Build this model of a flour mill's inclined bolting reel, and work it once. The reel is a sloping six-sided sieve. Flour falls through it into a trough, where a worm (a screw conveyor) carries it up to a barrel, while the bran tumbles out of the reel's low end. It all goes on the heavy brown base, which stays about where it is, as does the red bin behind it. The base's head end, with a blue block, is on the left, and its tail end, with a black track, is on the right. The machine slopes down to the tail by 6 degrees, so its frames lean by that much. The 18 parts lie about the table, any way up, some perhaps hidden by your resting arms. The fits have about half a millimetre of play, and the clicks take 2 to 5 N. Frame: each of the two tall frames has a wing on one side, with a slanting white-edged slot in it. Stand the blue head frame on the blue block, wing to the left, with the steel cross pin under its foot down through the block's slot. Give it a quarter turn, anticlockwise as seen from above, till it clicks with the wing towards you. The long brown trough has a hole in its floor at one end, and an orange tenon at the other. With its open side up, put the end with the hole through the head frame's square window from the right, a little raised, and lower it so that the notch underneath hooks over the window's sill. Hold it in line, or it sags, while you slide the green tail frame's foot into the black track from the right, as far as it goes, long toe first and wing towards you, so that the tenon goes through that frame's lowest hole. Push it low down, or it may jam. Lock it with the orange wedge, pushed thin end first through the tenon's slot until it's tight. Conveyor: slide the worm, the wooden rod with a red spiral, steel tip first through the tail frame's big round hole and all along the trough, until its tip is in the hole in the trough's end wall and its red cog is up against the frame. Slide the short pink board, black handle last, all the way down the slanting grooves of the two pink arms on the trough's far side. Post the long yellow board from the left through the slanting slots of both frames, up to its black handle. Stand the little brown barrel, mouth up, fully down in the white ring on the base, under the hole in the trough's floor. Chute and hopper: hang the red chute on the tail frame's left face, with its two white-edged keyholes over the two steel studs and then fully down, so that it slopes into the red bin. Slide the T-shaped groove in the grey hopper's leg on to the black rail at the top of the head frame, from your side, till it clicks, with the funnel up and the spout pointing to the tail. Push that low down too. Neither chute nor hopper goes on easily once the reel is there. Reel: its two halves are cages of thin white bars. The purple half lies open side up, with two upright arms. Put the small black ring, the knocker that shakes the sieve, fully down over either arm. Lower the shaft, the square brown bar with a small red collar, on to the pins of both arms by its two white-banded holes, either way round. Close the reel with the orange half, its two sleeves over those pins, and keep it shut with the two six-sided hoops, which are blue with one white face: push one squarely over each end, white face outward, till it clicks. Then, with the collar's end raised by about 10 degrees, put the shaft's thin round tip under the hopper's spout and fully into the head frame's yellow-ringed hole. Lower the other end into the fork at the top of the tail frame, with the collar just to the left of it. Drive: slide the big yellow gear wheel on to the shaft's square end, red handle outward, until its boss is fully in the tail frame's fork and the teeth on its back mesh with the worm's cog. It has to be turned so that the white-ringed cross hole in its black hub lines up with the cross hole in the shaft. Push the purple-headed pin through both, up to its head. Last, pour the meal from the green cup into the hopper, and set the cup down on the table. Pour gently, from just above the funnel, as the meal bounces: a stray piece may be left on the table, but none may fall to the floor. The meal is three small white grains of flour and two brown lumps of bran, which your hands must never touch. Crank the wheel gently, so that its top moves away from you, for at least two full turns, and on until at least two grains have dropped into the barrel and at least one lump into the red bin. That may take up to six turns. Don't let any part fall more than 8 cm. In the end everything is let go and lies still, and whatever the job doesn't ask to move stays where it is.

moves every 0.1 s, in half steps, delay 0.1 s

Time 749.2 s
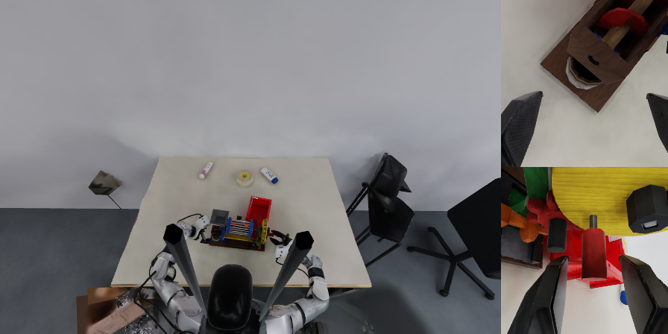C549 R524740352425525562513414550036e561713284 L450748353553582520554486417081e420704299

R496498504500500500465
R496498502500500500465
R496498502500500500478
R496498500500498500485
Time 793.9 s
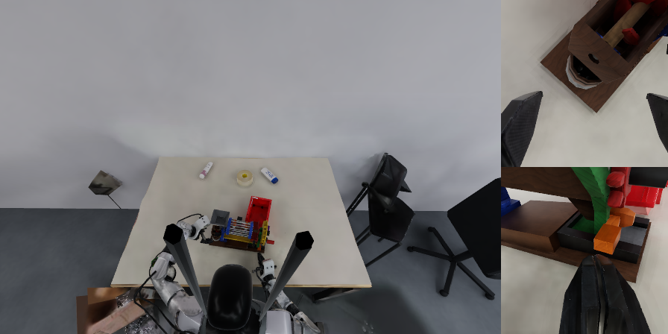C549 R509757335464516592593514534000e553732259 L450748353553582520554486417081e420704299

R507502518
R507500516
R509500514500502498500
R509500512
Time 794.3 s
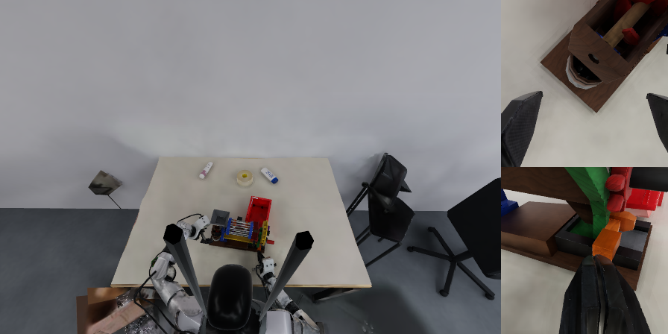C549 R510757336464516592593514534000e552732261 L450748353553582520554486417081e420704299

R509500514
R509500514
R509498512502504500500
R509498512
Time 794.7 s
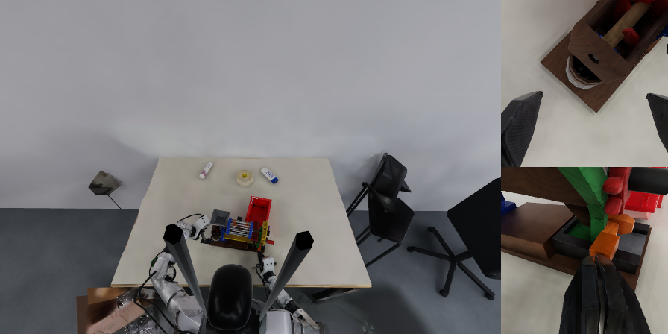C549 R510757337464516592593513534000e552732261 L450748353553582520554486417081e420704299

R511496511
R510496509
R510496509
R509496510
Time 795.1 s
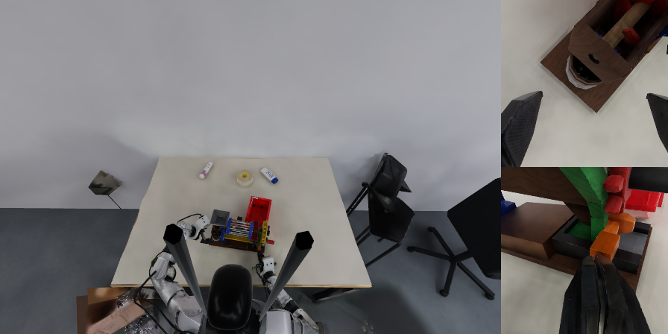C549 R510758337464516592593514534000e552733261 L450748353553582520554486417081e420704299

R510496509
R509496510
R508496508
R508496508
R500500500500500500500
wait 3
R500500492 L494488498
R499500484 L490478497
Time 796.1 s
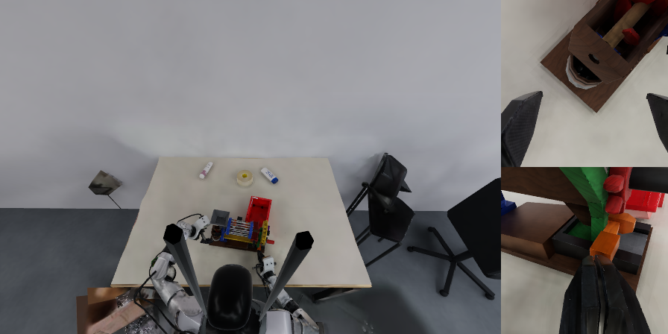C549 R510758337464516592593514534000e553732261 L449748353553582520554486417081e420704299

R504492466 L486470495
R510484453 L486468493
R511480449500496500540 L488470493
R508478458500496500540 L490476493
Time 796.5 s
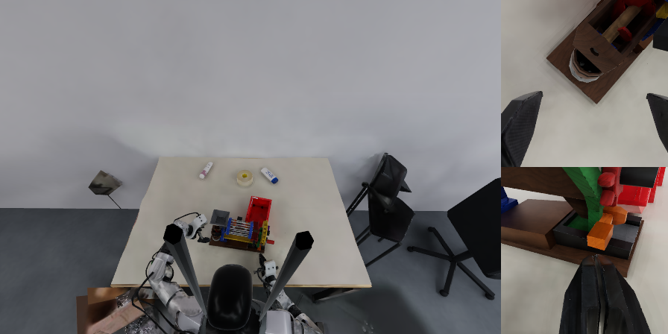C549 R512756331465517592593514533010e555730257 L447742352552583521554487417081e419701298

R506478468502498500540 L494480494
R503484480502498500540 L496488496
R503488482502498502540 L496488498
R505492482500500500526 L496490496
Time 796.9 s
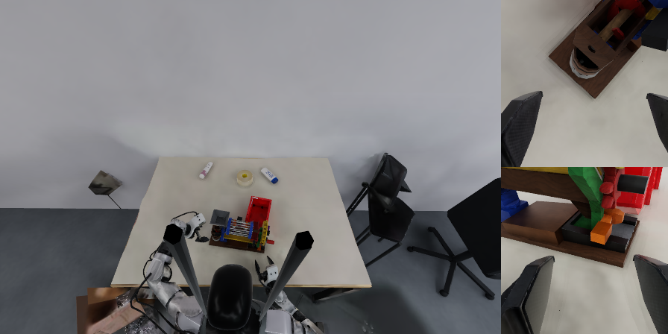C549 R513753327464516592593514534073e557727253 L446740351553583521554486417081e418700297

R505494480500500500510 L494490496
R503492482 L494490496
R503494482 L496490498
R503494482 L496490498
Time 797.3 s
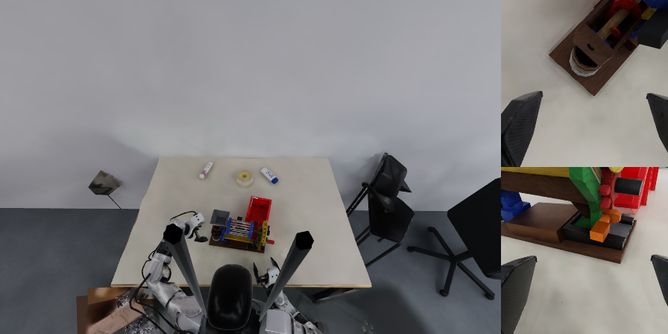C549 R514752324464516592593514534082e558725251 L445738351553582521554486417081e418699297

R503496486 L496492498
R501498490 L494496498
R500500494 L496498498
R500502494
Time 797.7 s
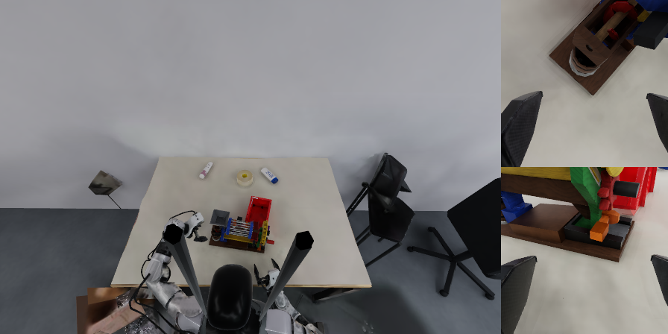C549 R515751323464515592593514534082e559724250 L445737351553582521554486417081e418698297

R500502494
R500502494
R498502496
hold
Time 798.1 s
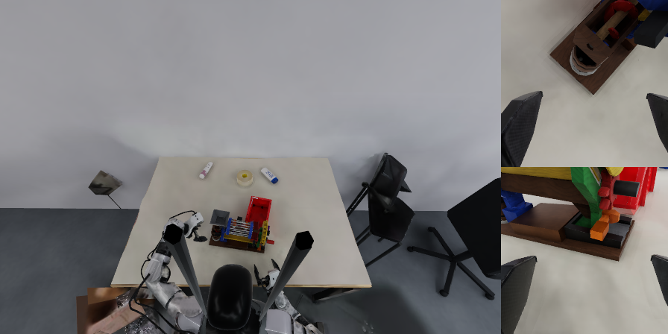C549 R515751323464516592593514534082e559724250 L444737351553582521554486417081e418698297

hold
hold
hold
hold
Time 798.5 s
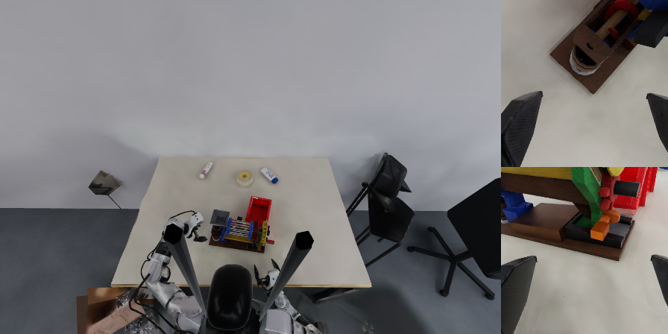C549 R515751323464516592593514534082e559724250 L444737351553582521554486417081e418698297

hold
hold
hold
hold
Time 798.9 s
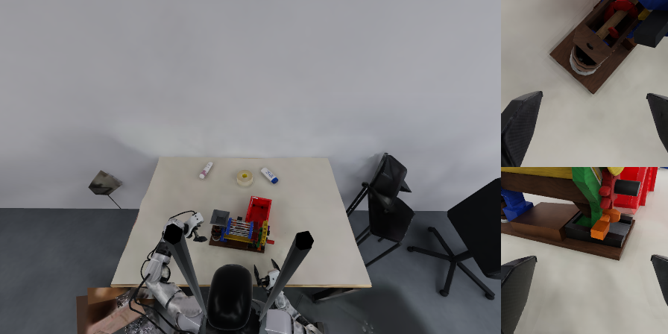C549 R515751322464516592593514534082e559724250 L444737351553582521554486417081e418698297

hold
hold
hold
hold
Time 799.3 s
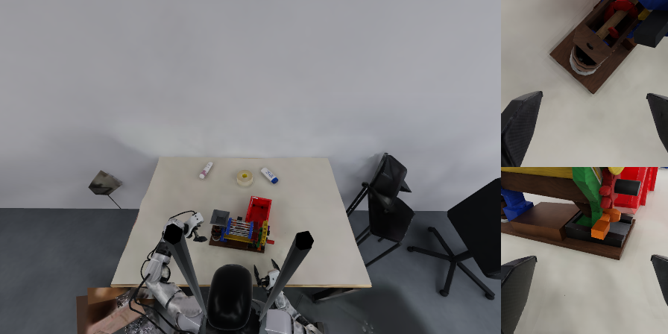C549 R515751322464516592593514534082e559724250 L444737351553582521554486417081e418698297

done
